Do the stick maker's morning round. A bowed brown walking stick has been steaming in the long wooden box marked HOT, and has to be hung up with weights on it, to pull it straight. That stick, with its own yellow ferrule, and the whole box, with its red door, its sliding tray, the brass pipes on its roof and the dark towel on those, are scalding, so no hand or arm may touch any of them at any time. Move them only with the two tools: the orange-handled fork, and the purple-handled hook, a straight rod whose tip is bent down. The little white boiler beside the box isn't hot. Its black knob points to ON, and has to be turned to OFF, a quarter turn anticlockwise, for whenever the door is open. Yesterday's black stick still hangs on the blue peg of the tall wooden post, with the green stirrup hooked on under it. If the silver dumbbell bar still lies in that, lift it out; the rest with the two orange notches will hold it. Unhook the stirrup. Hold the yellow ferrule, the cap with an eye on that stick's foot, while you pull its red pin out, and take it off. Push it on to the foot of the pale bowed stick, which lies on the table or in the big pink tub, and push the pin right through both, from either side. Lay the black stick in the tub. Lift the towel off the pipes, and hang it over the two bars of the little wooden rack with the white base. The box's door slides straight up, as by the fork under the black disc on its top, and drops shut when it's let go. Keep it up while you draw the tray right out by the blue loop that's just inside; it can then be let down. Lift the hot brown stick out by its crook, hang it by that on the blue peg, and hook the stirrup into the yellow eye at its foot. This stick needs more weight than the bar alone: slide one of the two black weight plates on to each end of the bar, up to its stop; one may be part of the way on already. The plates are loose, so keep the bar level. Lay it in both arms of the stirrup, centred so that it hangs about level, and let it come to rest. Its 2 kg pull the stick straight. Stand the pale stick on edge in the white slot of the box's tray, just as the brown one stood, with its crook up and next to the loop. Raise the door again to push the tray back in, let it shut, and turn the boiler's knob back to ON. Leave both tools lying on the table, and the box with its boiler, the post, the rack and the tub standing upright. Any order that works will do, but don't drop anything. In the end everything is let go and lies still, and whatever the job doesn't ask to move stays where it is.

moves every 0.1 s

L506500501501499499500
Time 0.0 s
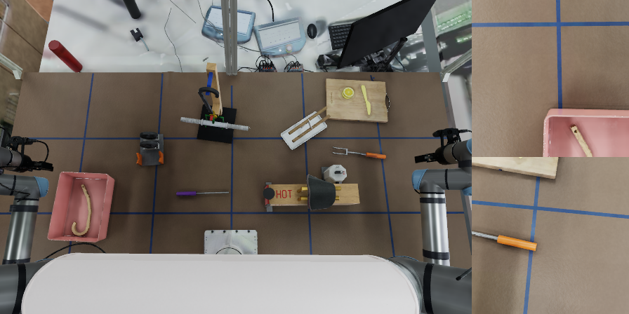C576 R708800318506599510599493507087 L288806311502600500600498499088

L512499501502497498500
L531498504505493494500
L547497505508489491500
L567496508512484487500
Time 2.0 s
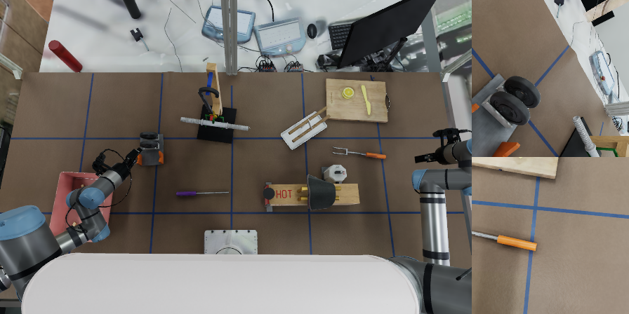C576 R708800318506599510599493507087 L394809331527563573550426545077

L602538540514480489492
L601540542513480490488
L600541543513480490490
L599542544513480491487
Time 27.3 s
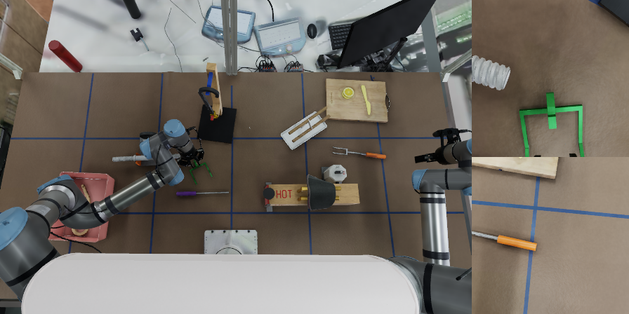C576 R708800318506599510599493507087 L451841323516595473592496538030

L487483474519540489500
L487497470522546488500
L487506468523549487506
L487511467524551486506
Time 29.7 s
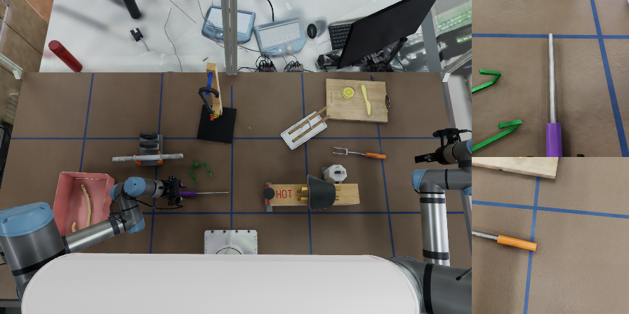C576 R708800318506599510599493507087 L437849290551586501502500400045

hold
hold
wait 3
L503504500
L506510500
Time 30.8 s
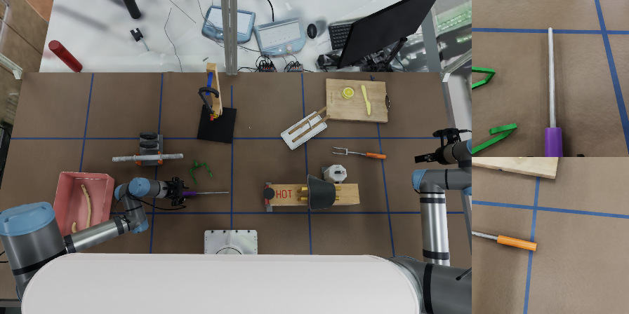C576 R708800318506599510599493507087 L441856290550586501502499400045

L517527501
L514523501
L510516501
L507510500
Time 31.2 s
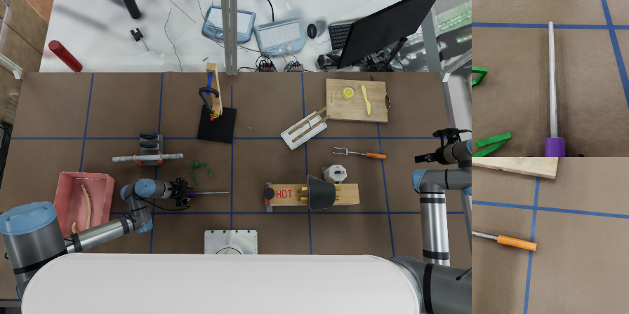C576 R708800318506599510599493507087 L444862290550586501502499400045

L504505500
L503502500
L502501500501500500460
L501500501501500500460
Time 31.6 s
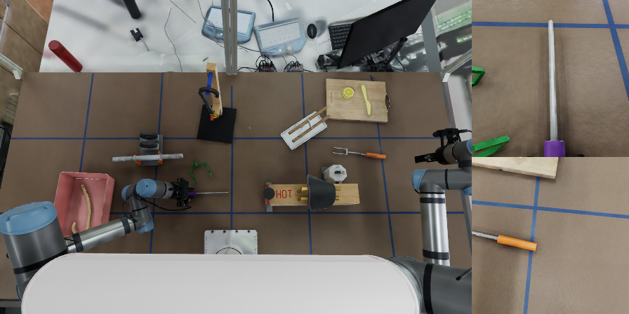C576 R708800318506599510599493507087 L445863290550586501502500400045

L501500501501500500460
hold
L500499500500500500464
L500499500500500500478
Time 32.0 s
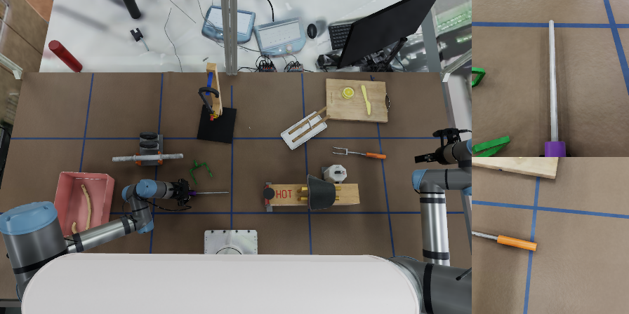C576 R708800318506599510599493507087 L445863290550586501502500400021

L500499500500500500480
L500499500500500500480
L500493500500500500480
L499486500
L499467500
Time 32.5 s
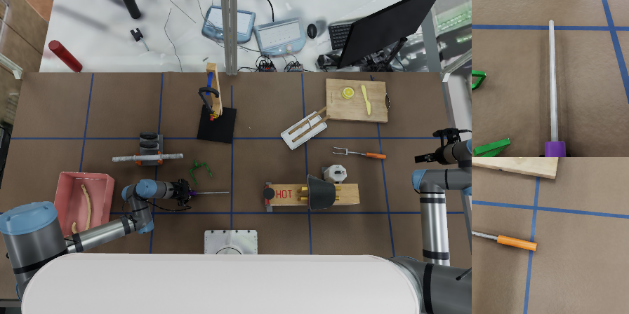C576 R708800318506599510599493507087 L445861290550586501502500400021

L499449500
L509428498
L520413495
L537408491500500502490
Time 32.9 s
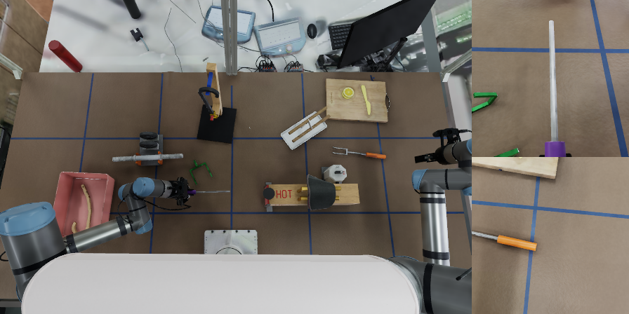C576 R708800318506599510599493507087 L448846290550586501502500400021

L551406488
L563410486500501503490
L572413485
L580424485
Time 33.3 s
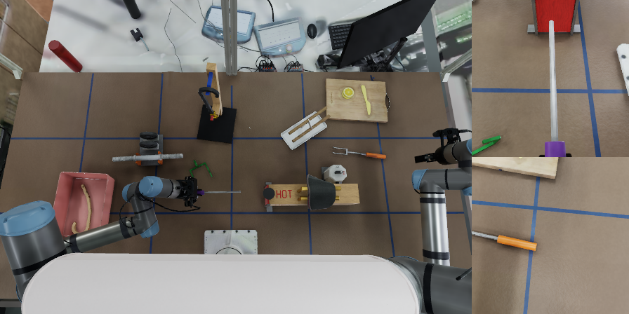C576 R708800318506599510599493507087 L462824287548587501502500400021

L585434486500501502490
L591451490
L595465493
L598478496
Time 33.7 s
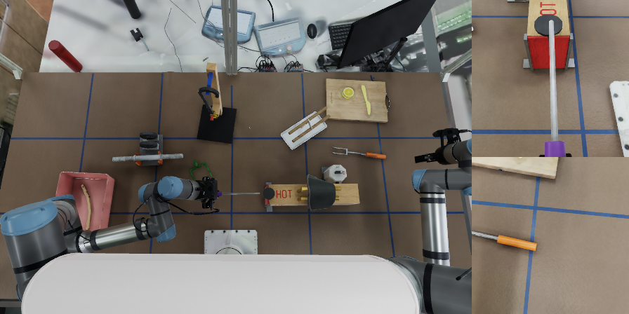C576 R708800318506599510599493507087 L483811284548588501501501400021

L600488499
L596493500
L593496501
L575498501
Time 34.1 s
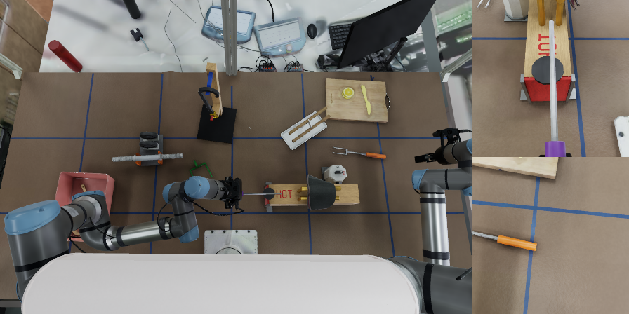C576 R708800318506599510599493507087 L506809284547588501501501400021

L560499500
L539500500
L523500500
L512500500
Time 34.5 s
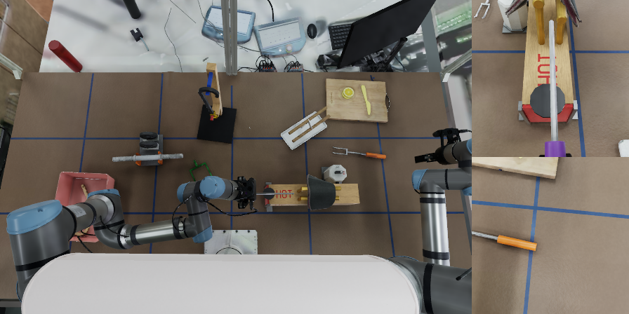C576 R708800318506599510599493507087 L517808283547588501501501400021

L506501500
L503501500
L502501500
hold
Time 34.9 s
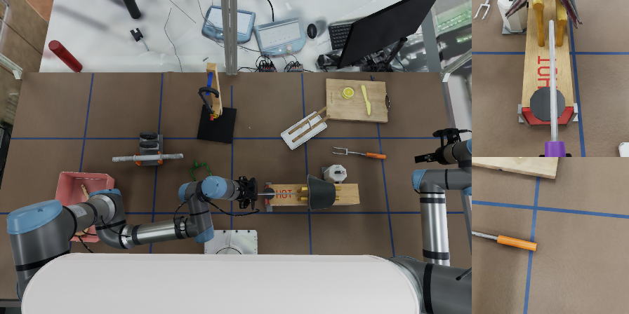C576 R708800318506599510599493507087 L519808283547588501501501400021

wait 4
L506500500
L512500500
L528500501
L543500501
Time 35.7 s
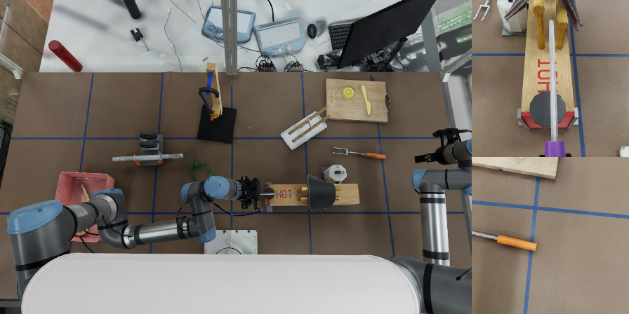C576 R708800318506599510599493507087 L522809283547588501501500400021

L558500501
L568500501
L574499501
L578499501
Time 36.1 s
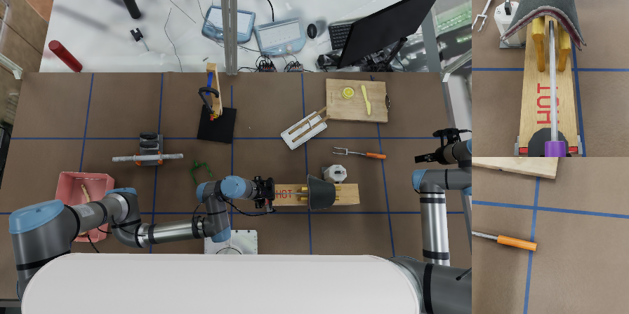C576 R708800318506599510599493507087 L537809284547588501501500400021

L572498501
L566498501
L550497501
L536497501
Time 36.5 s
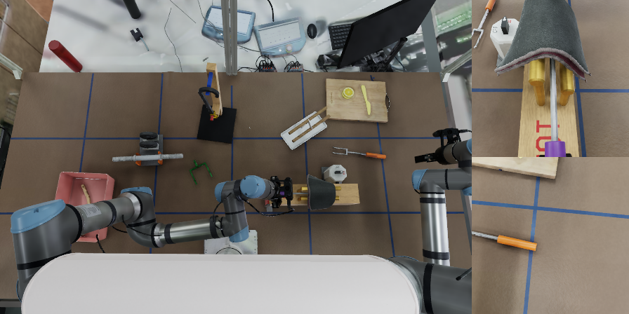C576 R708800318506599510599493507087 L553809284547588501501500400021

L523492501
L514489501
L508478501
L504468501
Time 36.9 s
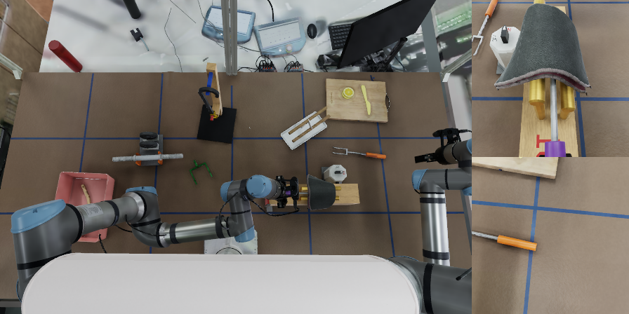C576 R708800318506599510599493507087 L557806284547588501501500400021

L502451502
L501436502
L500431505
L499430507
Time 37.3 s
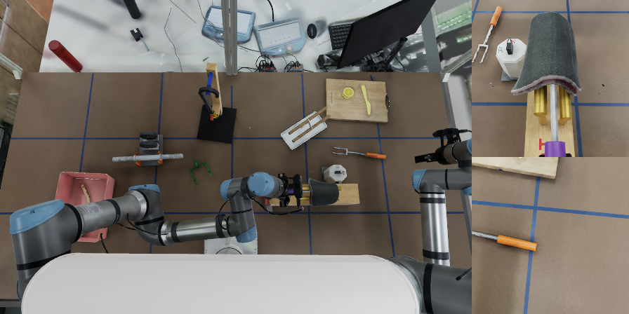C576 R708800318506599510599493507087 L557794284547588501501500400021

L499435517
L499439526
L499446539500499499490
L498451548500497499490
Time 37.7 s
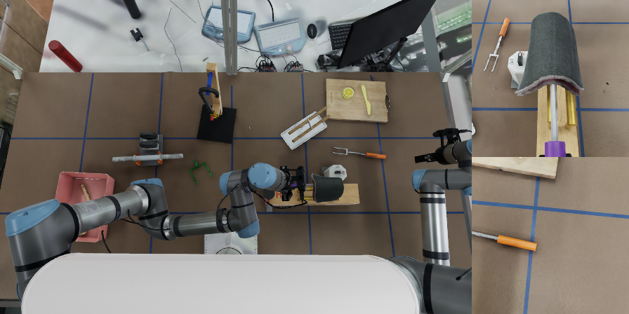C576 R708800318506599510599493507087 L557779290547588501501500400021

L497465558500492499490
L496478564500487500490
L495492572500480500490
L494502578500475499490
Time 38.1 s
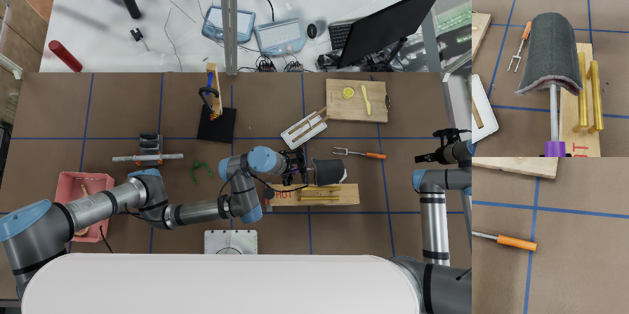C576 R708800318506599510599493507087 L557773305547588505511500401021

L493509583500472499490
L492513586500470499490
L492515587500469499490
L492516587500469500490
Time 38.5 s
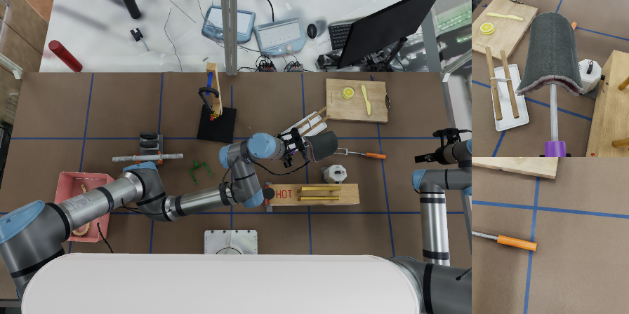C576 R708800318506599510599493507087 L555776325544588516535500406021

L493522578500472500490
L494527569500475500490
L495536550500482500490
L497543534501488499490
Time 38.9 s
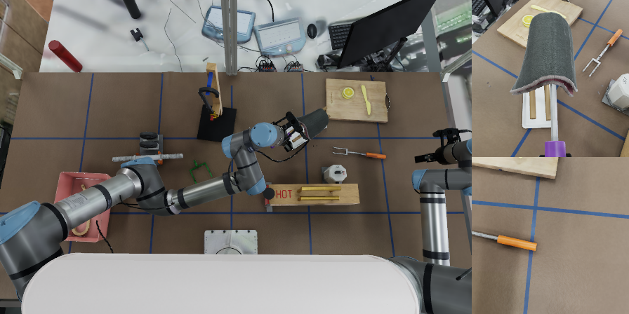C576 R708800318506599510599493507087 L554783341540588525554500416021

L498541521501493499490
L498538512501496499490
L498529505
L498519502
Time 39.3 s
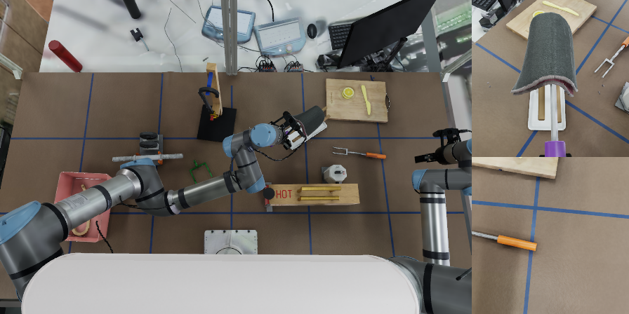C576 R708800318506599510599493507087 L554791345539588528558500418021

L499511501
L499506500
L499504500
L499503500
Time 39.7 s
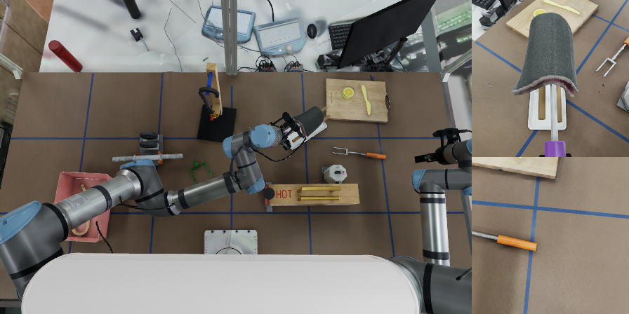C576 R708800318506599510599493507087 L554793345539588528558500419021

L499502500
hold
hold
hold
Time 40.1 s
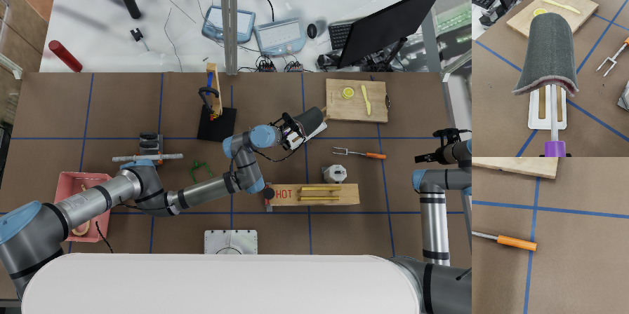C576 R708800318506599510599493507087 L553794345539588528558500419021

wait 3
R495501500500502500500 L500506500
R490503499500503500500 L500512500
R475507498499508501493 L500528500
R461511496499512501493 L499543501
R441516495498519502486 L499556501
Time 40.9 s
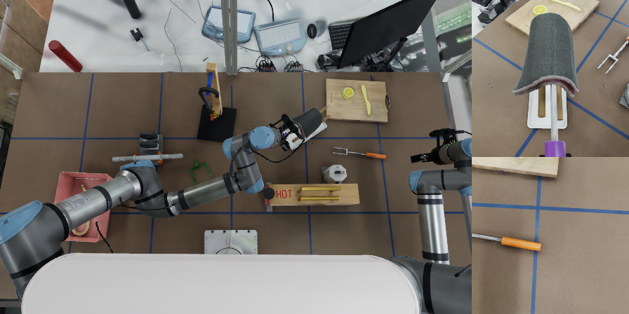C576 R703802318506599509600494502085 L554799345539588528558500418021

R426520493498524503486 L500565501
R413524492498529503480 L500570500
R405526491497532504484 L500572500
R400527490497533504479 L500568500
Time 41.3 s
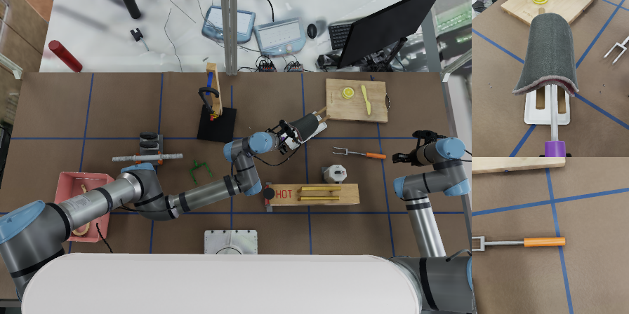C576 R683807317505600506598496479071 L554815345539588528558500418021

R397528490497534504483 L499563500
R396528489497534504479 L499556500
R395528489497534504484 L499550500
R395528490497534504480 L499539499
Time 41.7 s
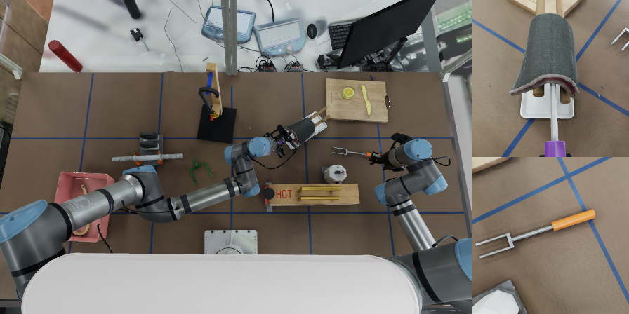C576 R659814315503600502588498452054 L553829345539588528558500419021

R396528490497533504484 L498528499
R406525491498530504483 L496517496
R416522492498527503487 L493509494
R435517493499521503489 L480506485
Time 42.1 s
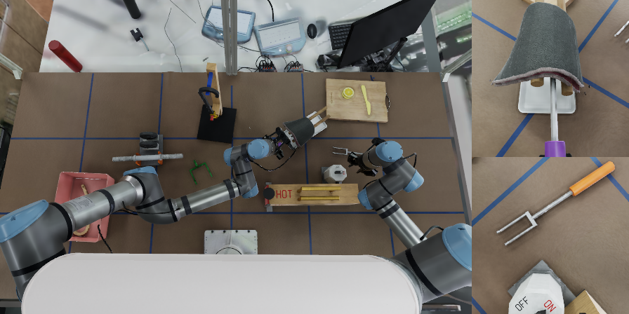C576 R636820313500600500573500431039 L552835345539588528558500419021

R450513495499516502493 L467503476
R468508497499510501495 L452501465
R480505498499506501500 L439500456
R489502499 L430499450
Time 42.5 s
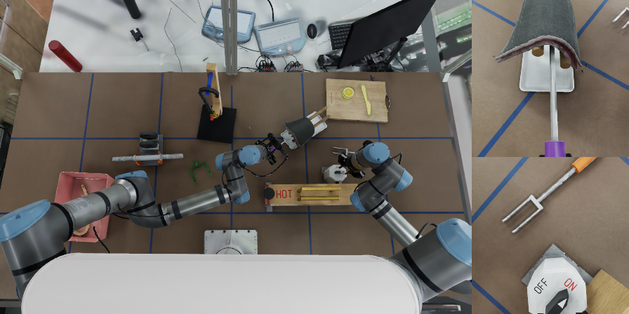C576 R627823312499600499565500424034 L542835337539588528558500418021

R494501499 L425498447
R497500500 L423492445
L422486445
L426481448
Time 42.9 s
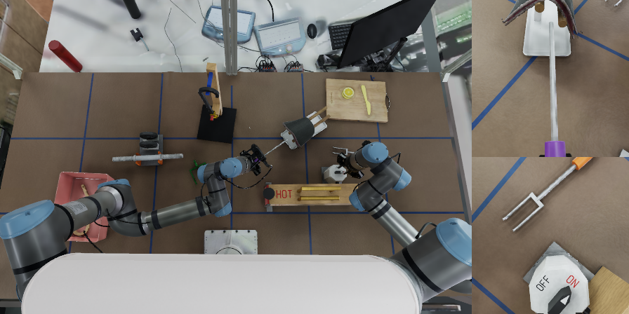C576 R626823312499600499564500423033 L524834325539588528558500418021

L430478450
L443481460
L456484469
L471489480
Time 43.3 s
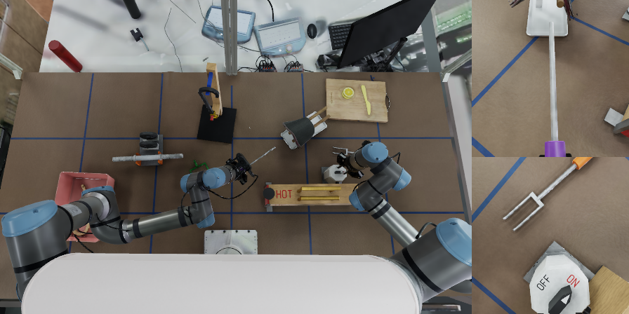C576 R625823312499600499564500423033 L510830315539588528558500418021

L483493488
L491496494
L496498497
L498499498
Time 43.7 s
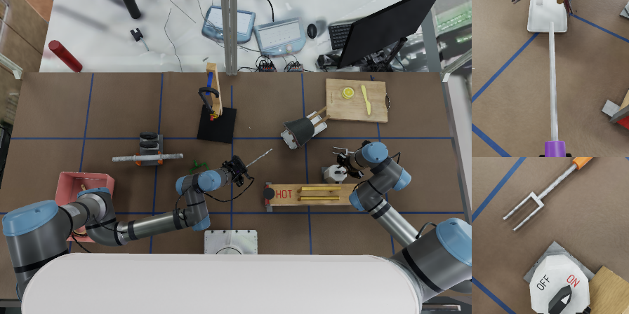C576 R625823312499600499564500424033 L506829312539588528558500418021

hold
hold
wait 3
R501503499500503500500
R500507499500507500500
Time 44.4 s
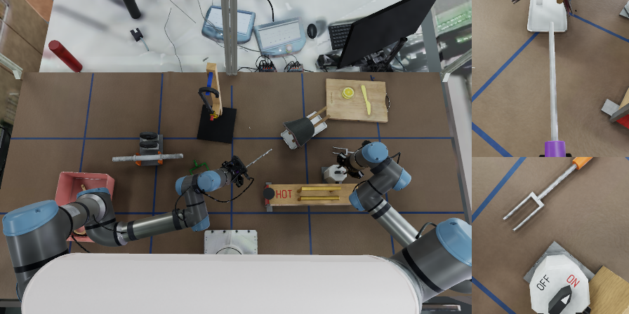C576 R626823312499600499564500423033 L506828312539588528558500419021

R500515499500516499500
R500523498500525499500
R500525498500527499500
R500526498500528500500
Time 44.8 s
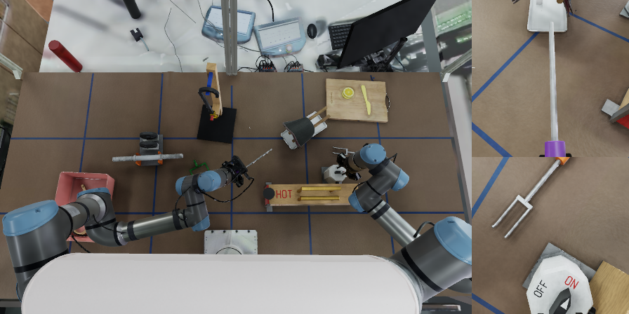C576 R626827312499600499550500413033 L506829312539588528558500419021

R500523498500522500500
R500521498500516500500
R500520499500510500500
R500519499500506500500
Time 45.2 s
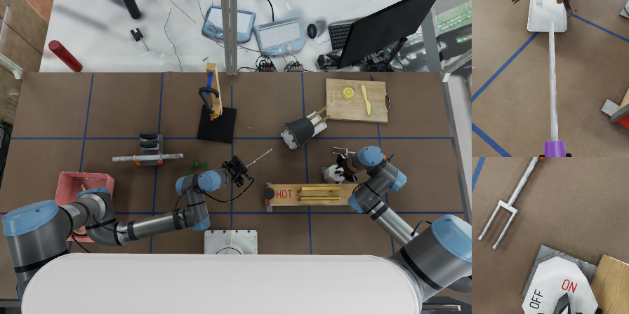C576 R626832311499600499536500407033 L506829312539588528558500419021

R500514499500502500484
R500510499500500500484
R500506500500493500484
R500503500500488500490
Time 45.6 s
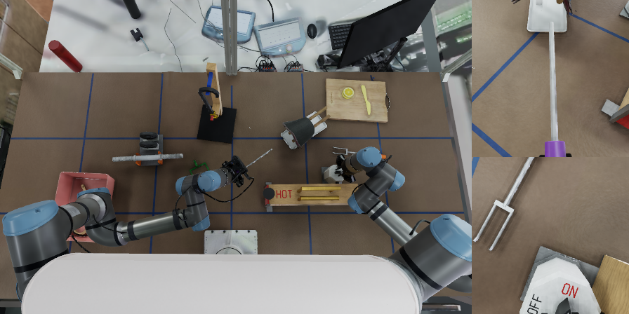C576 R626835311499600499537500407022 L506829312539588528558500419021

R500502500500474500491
R499501500500463500500
R499501500500453500500
R499500500500446500500
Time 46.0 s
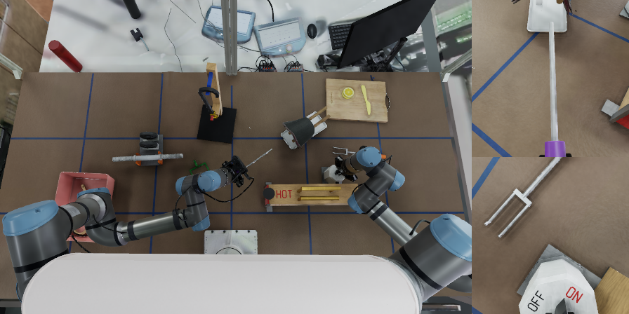C576 R626835311499600499560500420017 L506829312539588528558500419021

R499500500500443500500
R499500500500441500500
R499500500499441500500
R498500500499441500500
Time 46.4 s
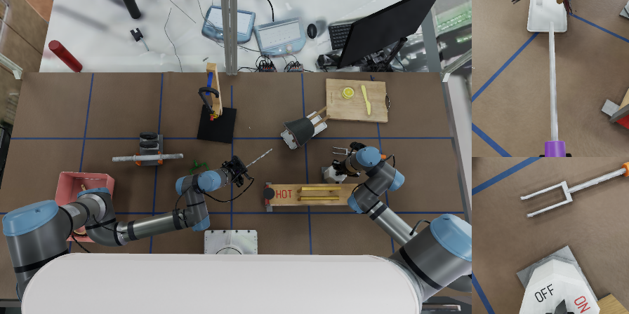C576 R626836311500600499591500458017 L506829312539588528558500419021

R498500500499450500500
R498500500500459500500
R498500500500472500500
R499500499500483500500
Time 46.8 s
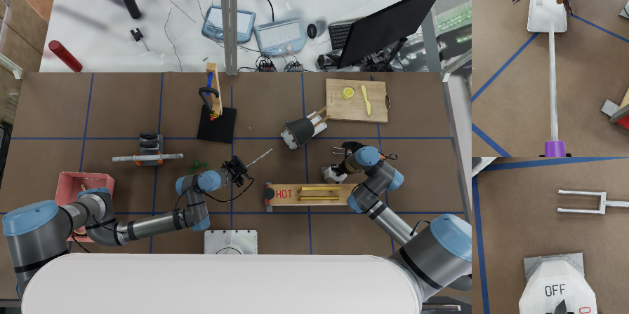C576 R626836311500600498600500492017 L506828312539588528558500419021

R499500499500491500488
R499500499500495500488
R499499499500498500488
hold
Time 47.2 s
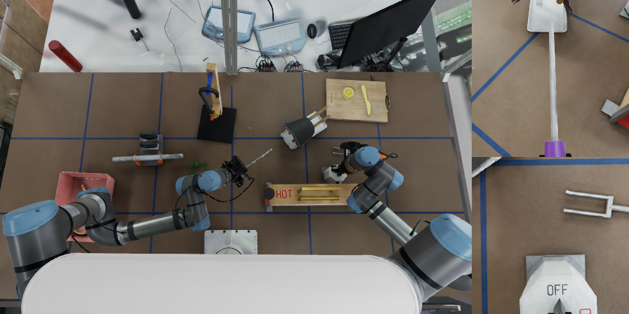C576 R626836311500600499600500498013 L506829312539588528558500419021

R499499500500500500517
R499500500500500500517
R499500500500500500517
R499500500500500500517
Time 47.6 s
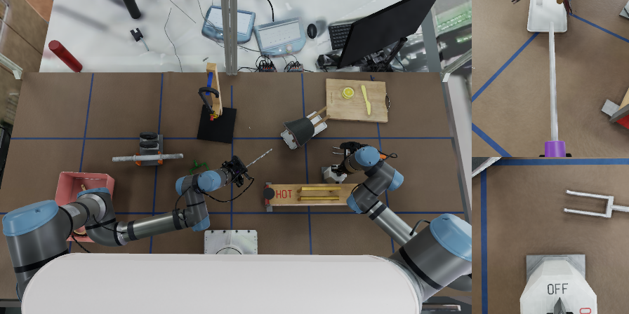C576 R626835311501600499600499499022 L506829312539588528558500419021

R500494500500500500514
R500488501
R500473501
R501459502
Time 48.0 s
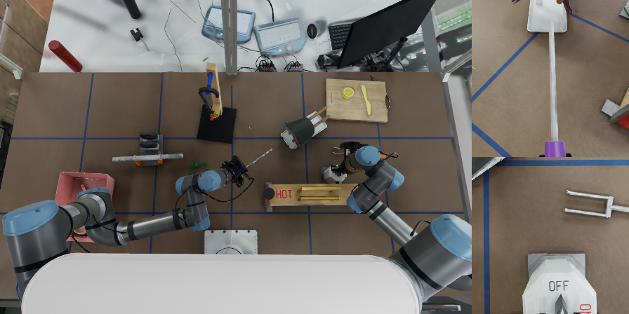C576 R625833311501600498600499499030 L506829312539588528558500419021

R501458502
R501461501
R501472501
R501482501
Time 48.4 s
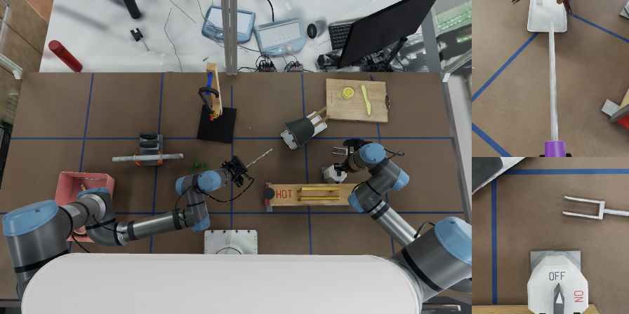C576 R625824311501600498600499499030 L506829312539588528558500419021

R501490501
R501495501
R500497501
R500499501
